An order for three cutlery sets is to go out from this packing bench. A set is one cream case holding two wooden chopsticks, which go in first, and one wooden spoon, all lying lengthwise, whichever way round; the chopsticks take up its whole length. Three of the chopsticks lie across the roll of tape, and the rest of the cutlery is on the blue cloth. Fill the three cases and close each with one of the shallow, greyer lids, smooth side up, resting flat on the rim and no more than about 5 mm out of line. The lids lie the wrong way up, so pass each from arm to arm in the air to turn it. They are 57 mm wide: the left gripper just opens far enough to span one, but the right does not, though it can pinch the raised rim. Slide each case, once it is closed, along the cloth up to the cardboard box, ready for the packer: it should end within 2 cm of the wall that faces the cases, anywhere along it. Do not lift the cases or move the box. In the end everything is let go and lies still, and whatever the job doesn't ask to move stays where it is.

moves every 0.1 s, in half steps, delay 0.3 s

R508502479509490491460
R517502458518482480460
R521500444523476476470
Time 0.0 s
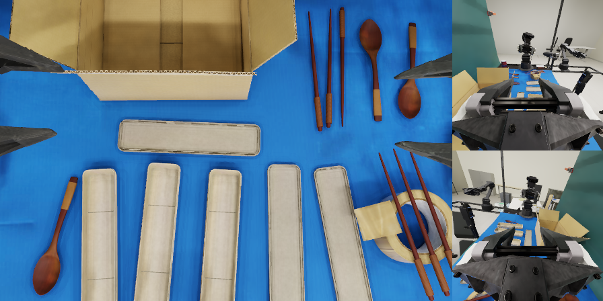C578 R546603278400501500500486599060 L457597278600503493493493401061

R521494438525474477489
R521492444525474479500
R522492448526474481500
R521496454526474481500
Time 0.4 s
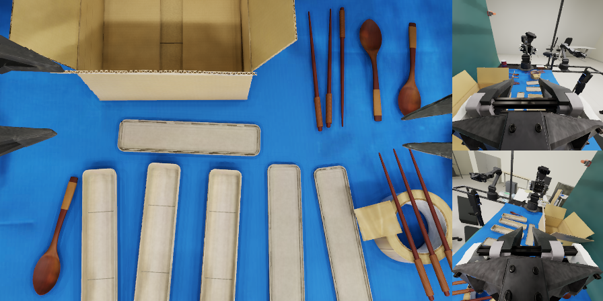C578 R550607271402517489485475596017 L457597278600503493493493400061

R521498456526472481500
R521500458524474481500
R521502460522474480500
R520508462524472481500
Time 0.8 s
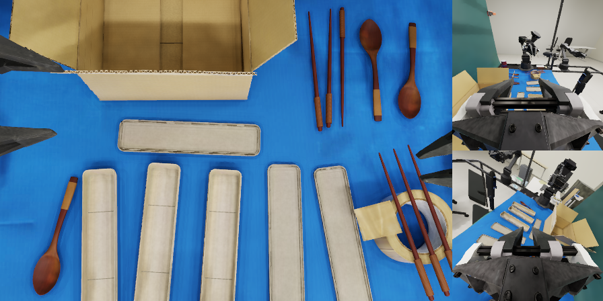C578 R555610264408534479466460585017 L457597278600503493493493400061

R518510466524474481500
R518512468524474481500
R520514468526472481500
R517516472526472483500
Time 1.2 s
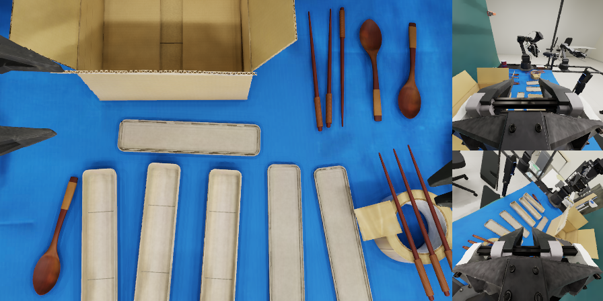C578 R559613259418550472447453571017 L457597278600503493493493400061

R517516474526474483500
R517520478524474481500
R517520478526472481500
R514522482524474481500
